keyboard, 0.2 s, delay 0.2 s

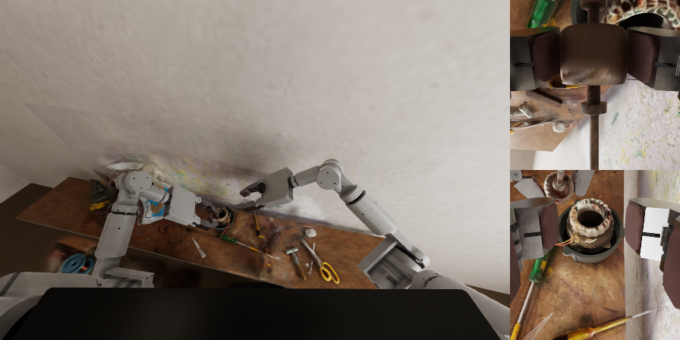R -66 703 456, -75 65 13, 17 0 99, 66. L -216 831 424, 54 84 11, -16 -3 99, 43. Base. Camera 960, 0 73 69, 100 0 0

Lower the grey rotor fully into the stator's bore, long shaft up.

R> a9 f2 w3 l1 x3 L> d7 r5 w11 i1 l8 x1
